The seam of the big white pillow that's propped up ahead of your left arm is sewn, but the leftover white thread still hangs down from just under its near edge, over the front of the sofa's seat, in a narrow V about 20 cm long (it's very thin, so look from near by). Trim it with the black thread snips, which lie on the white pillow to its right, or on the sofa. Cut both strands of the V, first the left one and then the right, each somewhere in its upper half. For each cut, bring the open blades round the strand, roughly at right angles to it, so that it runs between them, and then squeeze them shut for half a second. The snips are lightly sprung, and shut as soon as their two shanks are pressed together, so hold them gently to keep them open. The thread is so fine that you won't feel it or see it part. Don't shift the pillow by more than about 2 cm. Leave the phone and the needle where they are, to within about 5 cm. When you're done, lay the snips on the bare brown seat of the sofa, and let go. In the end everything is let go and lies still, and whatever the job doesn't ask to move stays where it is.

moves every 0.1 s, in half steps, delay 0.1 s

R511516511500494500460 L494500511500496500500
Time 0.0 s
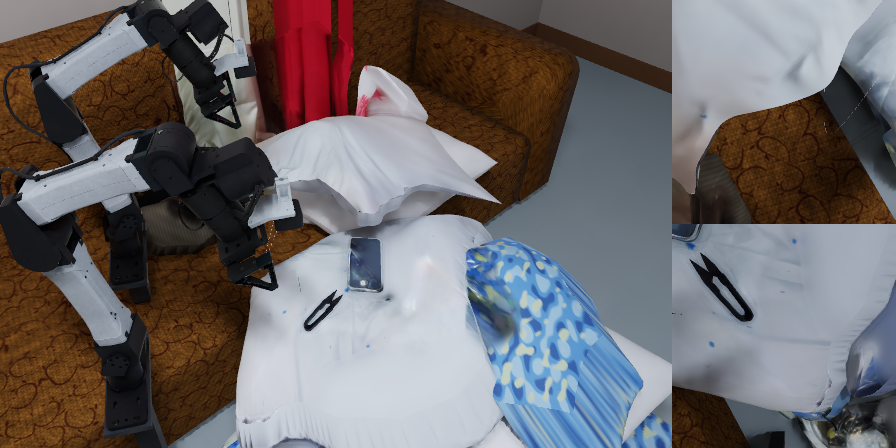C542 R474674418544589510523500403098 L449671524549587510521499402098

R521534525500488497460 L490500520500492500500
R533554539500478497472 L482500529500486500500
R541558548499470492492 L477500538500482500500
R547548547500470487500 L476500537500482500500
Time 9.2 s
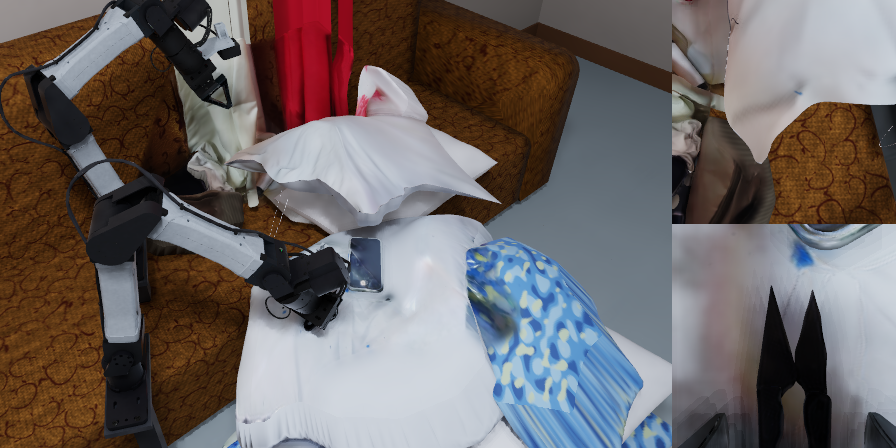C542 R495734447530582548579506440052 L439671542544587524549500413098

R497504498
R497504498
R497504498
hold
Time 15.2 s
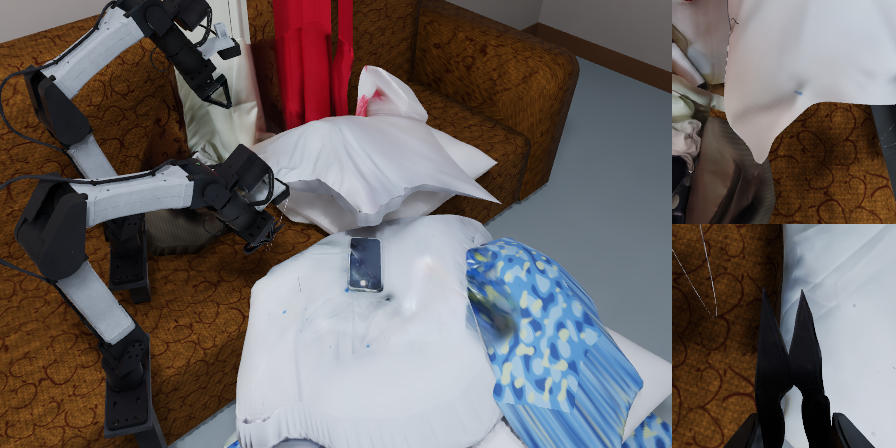C542 R465712476532585541573506432027 L439671542544587524549500413098

R450546534483522502500
R463544522485518503500
R474550520483522502500
R476550530484522500500
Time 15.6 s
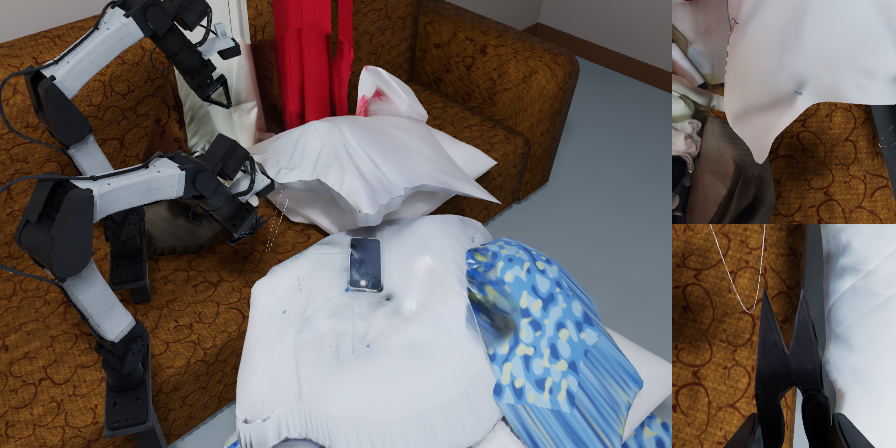C542 R456714483532587538570506429027 L439671542544587524549500413098

R466552547483522499500
R479536537488518496500
R497522539492520494500
R507518539493520492500
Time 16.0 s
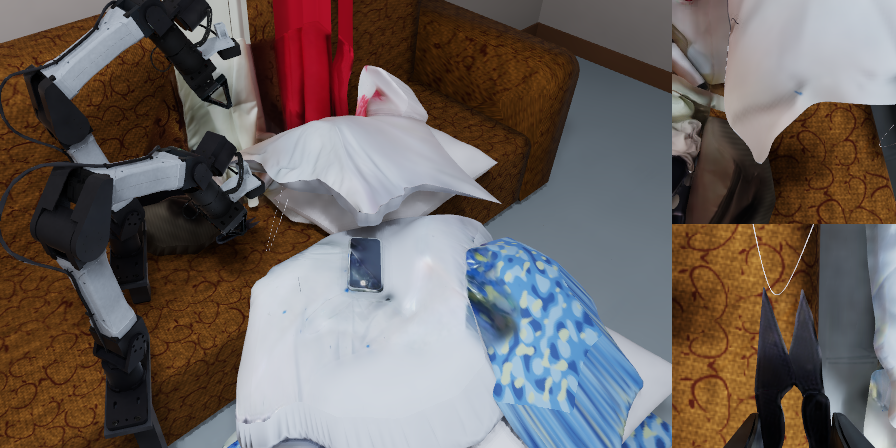C542 R449720490530590532567504426027 L439671542544587524549500413098

R510520546492516491500
R502526540491512493500
R505522527491512493500
R515516520492512491500
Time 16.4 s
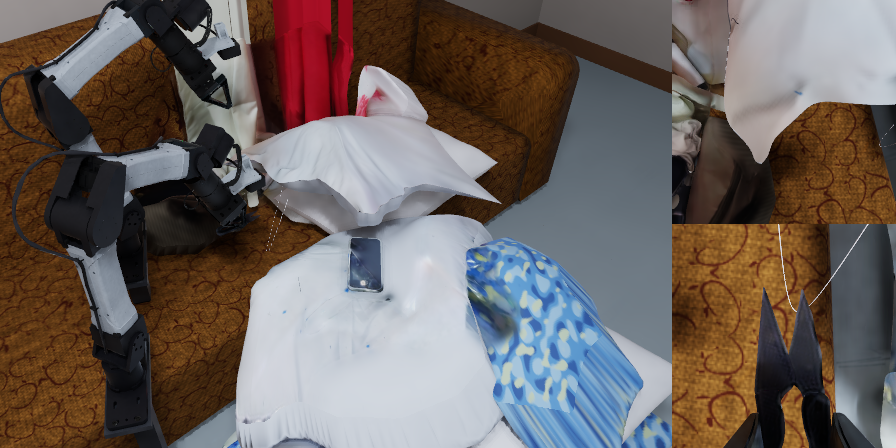C542 R448722498531590530563504423027 L439671542544587524549500413098

R519514515492510491500
R520516510492506491500
R519518508491506493500
R519518508491504493500
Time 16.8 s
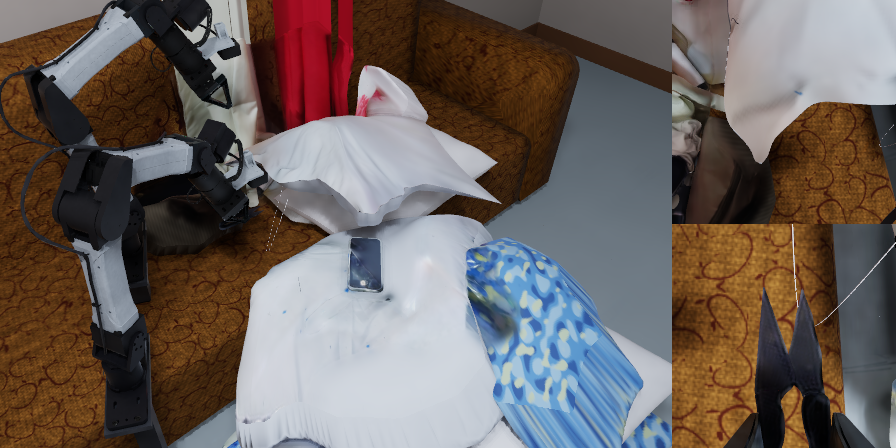C542 R450722502532590530562504421027 L439671542544587524549500413098

R521518509491504493500
R519518505491504493500
R516518500491504493500
R512518494491504493500
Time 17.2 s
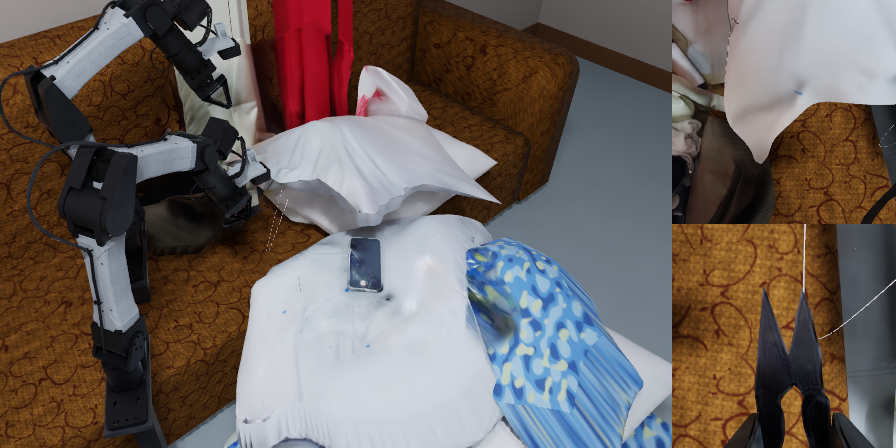C542 R451722504532590530562504421027 L439671542544587524549500413098

R511516493491504493500
R512516491491504493500
R512516491491504493500
R511514493491504493500
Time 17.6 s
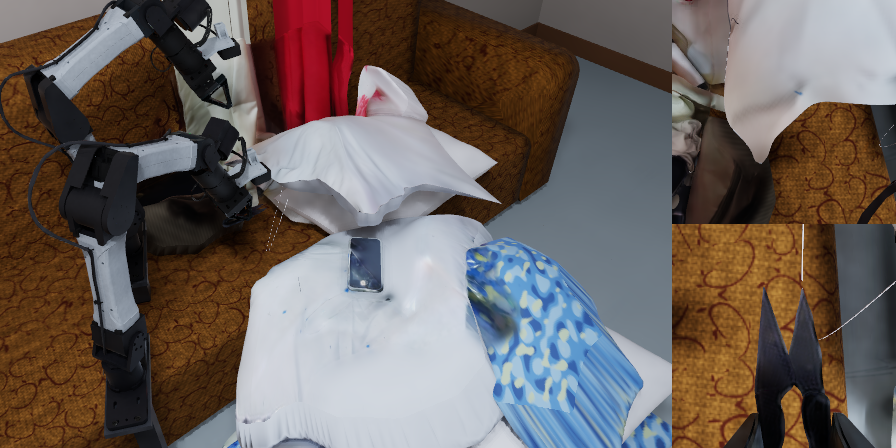C542 R452723504533590528561503421027 L439671542544587524549500413098

R508510496494502495500
R504504498
hold
hold
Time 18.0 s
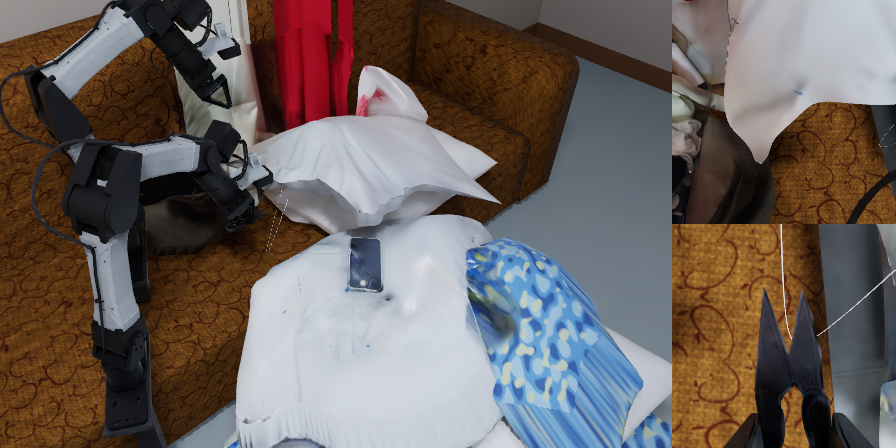C542 R453724503536590525560499420027 L439671542544587524549500413098

hold
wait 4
R508498506
R517496514
R524496519
